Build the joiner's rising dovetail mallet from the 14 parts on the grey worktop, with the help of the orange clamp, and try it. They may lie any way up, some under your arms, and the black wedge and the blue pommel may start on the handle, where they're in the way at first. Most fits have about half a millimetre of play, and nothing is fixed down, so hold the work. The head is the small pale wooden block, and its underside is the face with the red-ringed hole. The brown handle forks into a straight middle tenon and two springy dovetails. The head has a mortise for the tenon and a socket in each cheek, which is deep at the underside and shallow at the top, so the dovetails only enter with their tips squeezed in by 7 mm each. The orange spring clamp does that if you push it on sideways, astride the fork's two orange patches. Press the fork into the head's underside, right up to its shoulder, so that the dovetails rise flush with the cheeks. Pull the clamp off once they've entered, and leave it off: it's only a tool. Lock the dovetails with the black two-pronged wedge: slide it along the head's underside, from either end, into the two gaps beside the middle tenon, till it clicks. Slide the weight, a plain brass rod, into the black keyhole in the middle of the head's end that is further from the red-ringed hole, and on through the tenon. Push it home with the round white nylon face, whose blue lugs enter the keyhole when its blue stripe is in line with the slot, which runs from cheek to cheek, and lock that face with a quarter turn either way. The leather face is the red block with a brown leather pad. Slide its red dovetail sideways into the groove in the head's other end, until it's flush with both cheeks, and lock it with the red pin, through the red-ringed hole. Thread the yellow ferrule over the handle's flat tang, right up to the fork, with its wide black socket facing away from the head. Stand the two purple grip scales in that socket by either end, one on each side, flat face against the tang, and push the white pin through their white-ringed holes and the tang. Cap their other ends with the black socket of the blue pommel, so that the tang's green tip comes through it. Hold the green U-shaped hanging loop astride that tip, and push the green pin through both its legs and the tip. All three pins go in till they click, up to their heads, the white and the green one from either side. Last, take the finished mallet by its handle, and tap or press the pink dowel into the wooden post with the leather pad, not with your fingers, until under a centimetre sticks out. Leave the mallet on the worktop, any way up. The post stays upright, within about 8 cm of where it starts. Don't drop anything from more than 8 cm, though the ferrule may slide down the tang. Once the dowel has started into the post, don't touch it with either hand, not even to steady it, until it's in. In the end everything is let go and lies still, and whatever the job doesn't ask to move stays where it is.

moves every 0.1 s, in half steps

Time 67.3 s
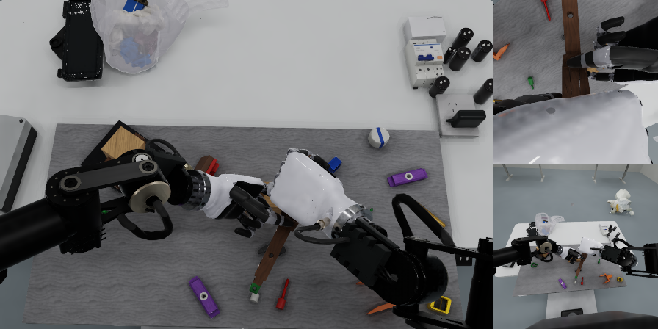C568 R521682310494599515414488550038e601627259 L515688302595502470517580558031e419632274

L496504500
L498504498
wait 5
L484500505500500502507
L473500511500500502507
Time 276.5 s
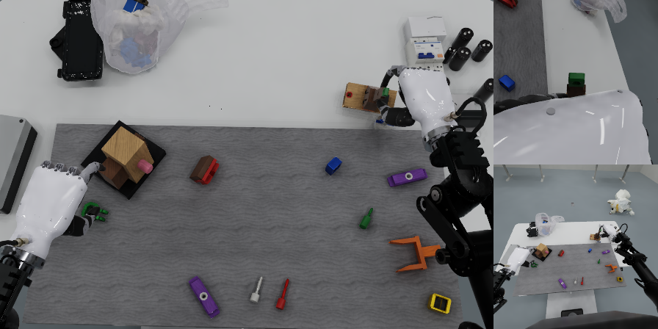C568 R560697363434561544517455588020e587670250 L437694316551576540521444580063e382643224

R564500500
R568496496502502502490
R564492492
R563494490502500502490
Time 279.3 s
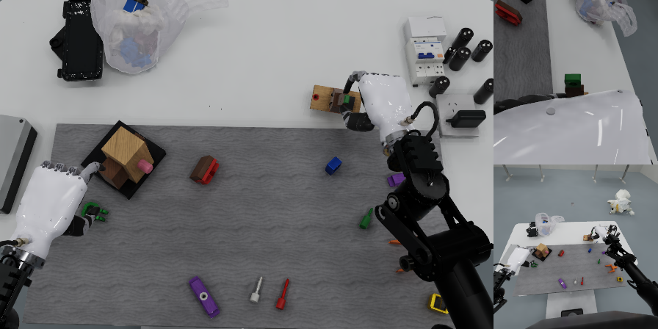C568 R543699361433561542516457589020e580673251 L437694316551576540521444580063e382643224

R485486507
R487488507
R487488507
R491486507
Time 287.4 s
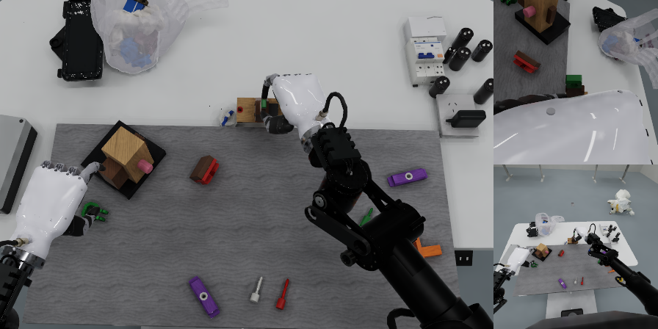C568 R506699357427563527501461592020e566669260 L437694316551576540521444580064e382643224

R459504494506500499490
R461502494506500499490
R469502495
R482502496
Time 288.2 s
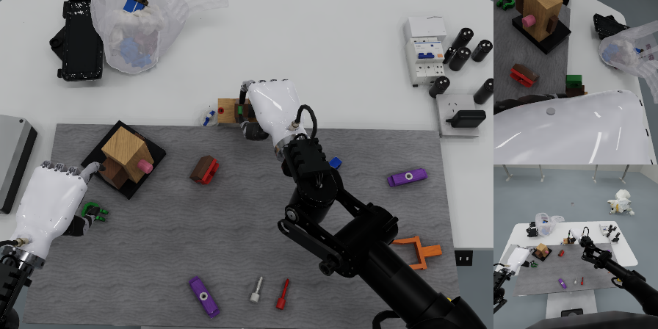C568 R497700356427562530501457590020e562669261 L437694316551576540521444580064e382643224

R486500497502500500490
R484500498
R490500499
R496500500
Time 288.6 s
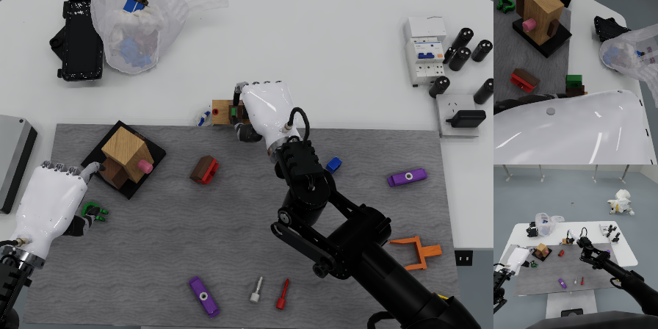C568 R494700355427562530500457590020e560669262 L437694316551576540521444580064e382643224

Re505492506
Re505492506
R502498504
R504498504
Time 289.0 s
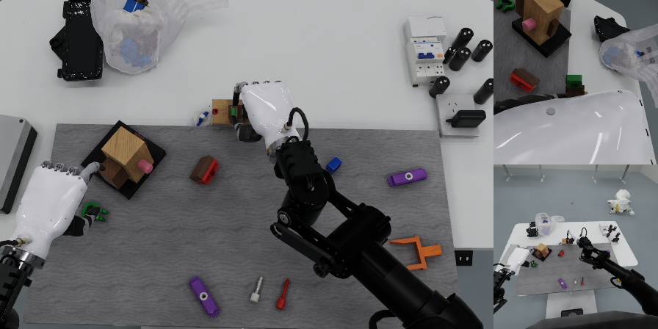C568 R494700355428562530500456590020e561668262 L437694316551576540521444580064e382643224

hold
hold
hold
Re513478515
Re523454530
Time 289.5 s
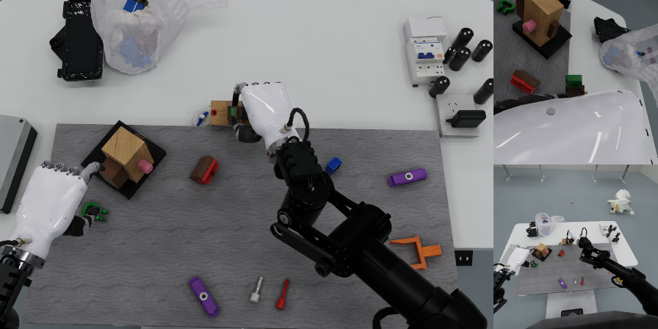C568 R494700355427561530501457590020e562665264 L437694316551576540521444580064e382643224

R502496504e521442536
R504500502e513434537
R511494507e508426537
R517494512504504498490e499420536
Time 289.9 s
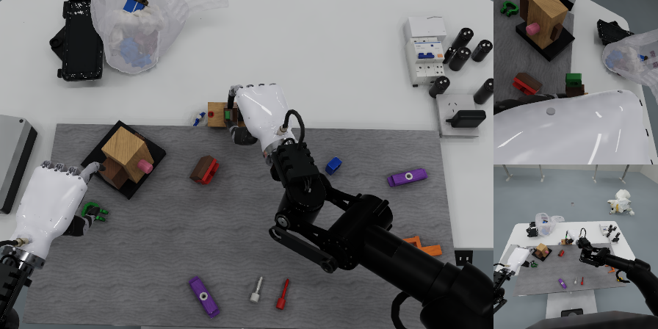C568 R492700354426562528499457590020e564656270 L437694316551576540521444580064e382643224

R519494512504506498490e491414535
R523494514504506500490e479402534
R523496514504506500490e465390535
R530496515502508498490e451378533
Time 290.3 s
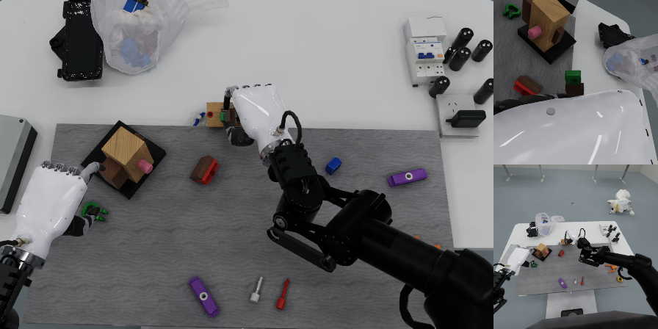C568 R490700353425561527497457590020e562650272 L437694316551576540521444580064e382643224

R534496519504510498490e433368530
R542496522504512496490e432374526
R551496527504514496490e436384522
R559494533505516493490e444392519
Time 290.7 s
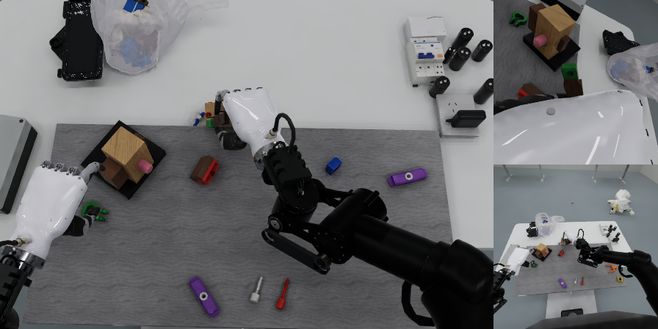C568 R486700351424560523495458591020e560645274 L437694316551576540521444580064e382643224

R566494536505518493490e447400517
R570492540507518493490e453408514
R574490543507520493490e459418512
R579490545507520491490e465424509
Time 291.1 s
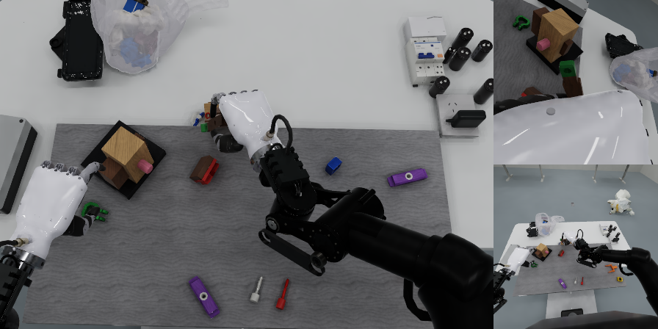C568 R484701350423560522494459591020e557641275 L437694316551576540521444580064e382643224

R581490547509522491490e471432509
R581488547509522491490
R581488547509522491490
R575488545507520493490e482454506
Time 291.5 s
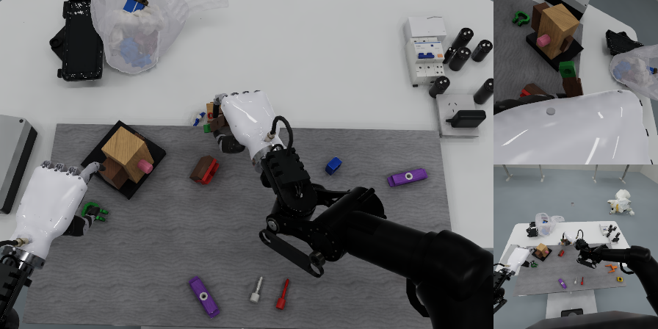C568 R486701350424561523494458591020e555638275 L437694316551576540521444580064e382643224

R568486544506520495490e482454504
R568486544508520495490
R568486544508518495490
R500500500500500500490
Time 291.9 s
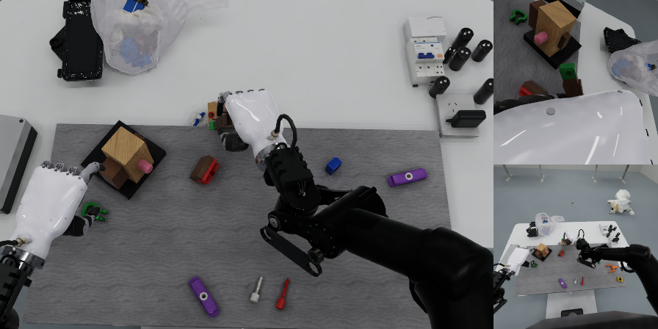C568 R487701351424561524496459591021e554636276 L437694316551576540521444580064e382643224

R500500500500500500490
R511502505
R534504515500508496490
R534504515500508496490
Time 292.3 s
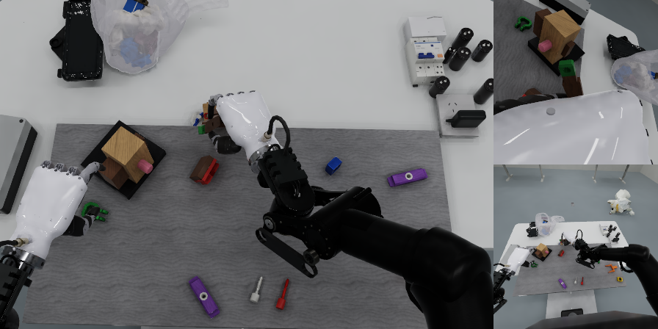C568 R483701349423560521492459591021e553636276 L437694316551576540521444580064e382643224

R532504515500508498490e512502501
R532506515502508498490
R534506515500510498490e490484501
R539482512500508496490
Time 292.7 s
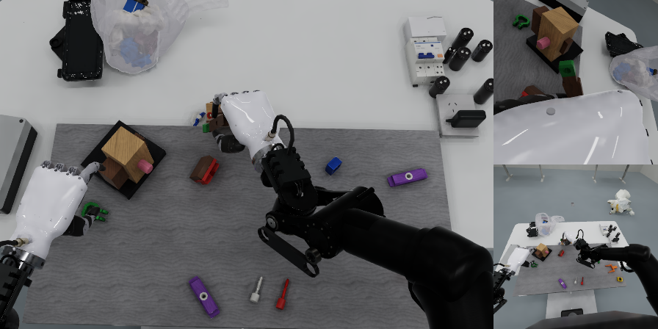C568 R485700350423560522494459591021e554634276 L437694316551576540521444580064e382643224

R539452508e543466504
R544438500496504500490e566460502
R551442489488504505490
R549458491476502502490
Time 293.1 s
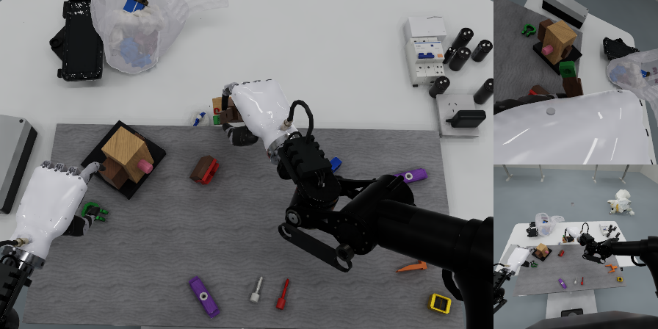C568 R490689348423561519492461592021e563626276 L437694316551576540521444580064e382643224

R551474503466502501490
R545482506464508501490
R541484508466516499490
R534490503468522499490
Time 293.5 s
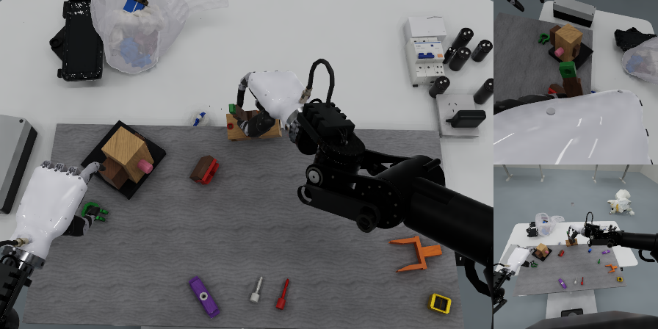C568 R497685346424565505496487599021e568619275 L437694316551576540521444580064e382643224

R532494501470526499490
R528512497472528497490
R520522496476526496490
R511522493484516499490
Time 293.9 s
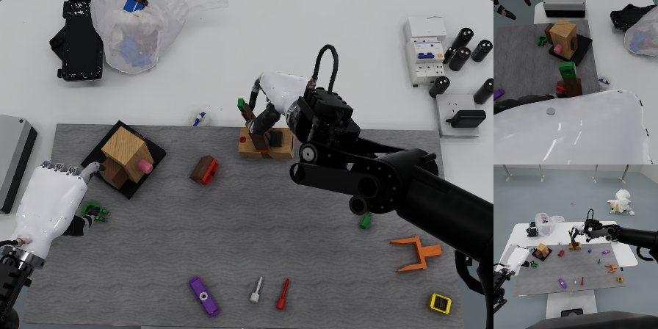C568 R500686346426567506511504599021e565617275 L437694316551576540521444580064e382643224

R510518499492508501490e486488499
R510522501496506500490e486488499
R512522503
R512522501
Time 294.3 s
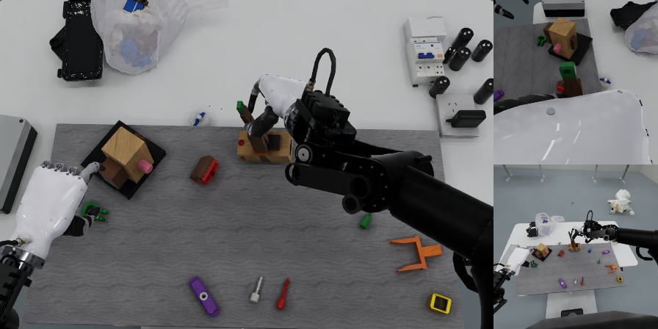C568 R500688345426567506512505599021e563616275 L437694316551576540521444580064e382643224

R512526499496506500490
R512526499496506500490
R512518501e490494499
R512512503e492490499
